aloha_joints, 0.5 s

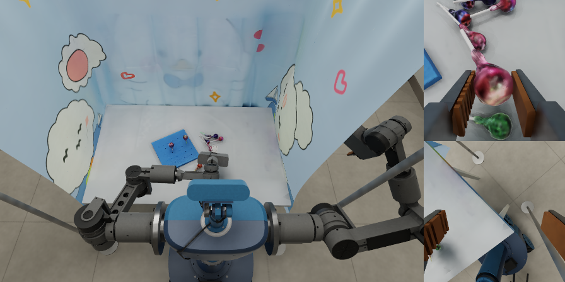R joints 54 19 -100 -70 -121 -100, 300 -494 382, 30 1 -95, -67 -71 -22, 68. L joints 14 107 -75 -39 88 -87, 409 -9 87, 59 -7 -80, -11 -99 0, 25. Camera -174 26 1229, 50 -2 -86, 0 -100 2
[0.251, 1.870, -1.314, -0.682, 1.534, -1.510, 0.37, 0.944, 0.336, -1.747, -1.214, -2.110, -1.743, 1.00]

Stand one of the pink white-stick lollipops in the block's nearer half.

[0.093, 1.873, -1.338, -0.831, 1.552, -1.529, 0.15, 0.944, 0.336, -1.747, -1.214, -2.110, -1.743, 1.00]
